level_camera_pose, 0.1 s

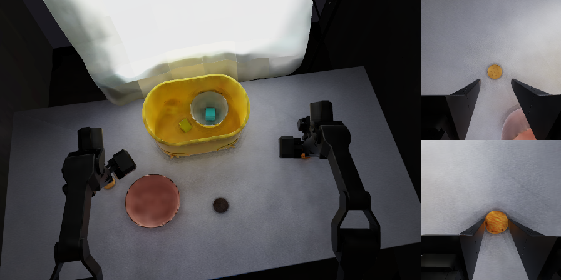R 291 982 404, 1 97 25, 100 -1 -1, 39. L -296 935 295, -14 97 19, 81 0 58, 56. Camera 996, 0 91 41, 100 0 0
R573745351501597525600499499039 L426734324486597519581500558056

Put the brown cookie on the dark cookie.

R573744351501597525600499499034
